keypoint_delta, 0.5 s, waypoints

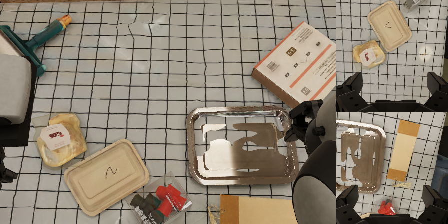R 203 525 133, -5 100 -2, 15 -1 -99, 85. L -216 467 151, 2 100 2, 3 2 -100, 85. Camera 786, 0 92 39, 100 0 0

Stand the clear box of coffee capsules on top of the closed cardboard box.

R344603487447497475514497497
